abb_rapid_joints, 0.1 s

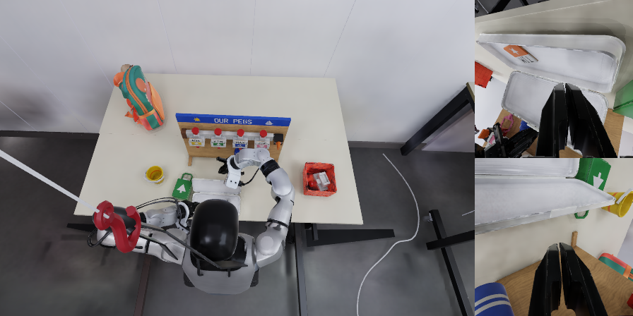R joints -95 -34 75 43 -5 -58 47, 316 32 118, 1 57 -82, 0 82 57, 0. L joints -56 102 -89 -49 81 2 -13, 198 112 51, 50 -50 -71, 36 86 -36, 0. Camera -107 -45 1069, 46 1 -89, 4 -100 1
T_ROB_R: MoveAbsJ [-94.9,-34.3,74.9,42.9,-5.3,-57.9,47.1], vmax, fine, tool0;
T_ROB_R: g_MoveTo 0.0;
T_ROB_L: MoveAbsJ [-56.3,101.9,-89.3,-49.1,80.6,2.1,-13.3], vmax, fine, tool0;
T_ROB_L: g_MoveTo 0.0;

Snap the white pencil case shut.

T_ROB_L: MoveAbsJ [-55.8,101.2,-89.4,-48.5,81.1,2.5,-13.5], vmax, fine, tool0;
